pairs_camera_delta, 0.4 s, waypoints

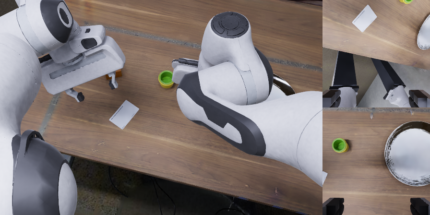R 127 -43 909, 1 39 92, 98 19 -9, 78. L -157 -41 858, 39 75 53, 92 -33 -22, 78. Camera 1042, 0 -40 -92

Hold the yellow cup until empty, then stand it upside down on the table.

R: position x=-107 y=-80 z=+119 rotation rx=-0.5 ry=+0.5 rz=+1.2 | L: position x=-20 y=-40 z=+41 rotation rx=-17.9 ry=+7.0 rz=-14.1
